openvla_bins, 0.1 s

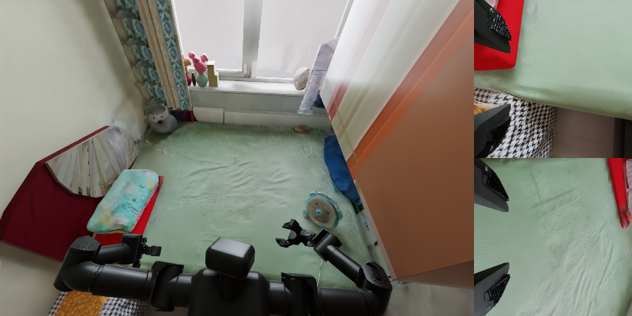R 261 474 1211, -59 16 79, 56 -62 55, 82. L -573 577 1151, -23 52 82, -3 84 -54, 82. Camera 1429, 1 -65 -76

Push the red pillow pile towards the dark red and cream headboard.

128 128 128 128 128 128 254 133 126 127 128 128 128 255
